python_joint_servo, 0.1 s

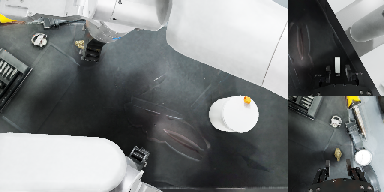R joints 92 10 -111 -76 69 50 27, 439 62 65, 3 26 -96, 99 -13 0, 36. L joints -67 29 94 -122 -10 59 -57, 198 -17 51, -13 -22 -97, -87 50 0, 35. Camera 297 18 726, 6 -8 -100, -3 -100 8
right.servo_j([1.605, 0.179, -1.943, -1.332, 1.212, 0.871, 0.479])
right.gripper.move(0.036)
left.servo_j([-1.164, 0.506, 1.644, -2.125, -0.176, 1.023, -0.999])
left.gripper.move(0.035)

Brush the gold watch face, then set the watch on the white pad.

right.servo_j([1.598, 0.158, -1.958, -1.305, 1.200, 0.860, 0.494])
right.gripper.move(0.026)
left.servo_j([-1.162, 0.526, 1.653, -2.119, -0.170, 0.996, -0.996])
left.gripper.move(0.022)
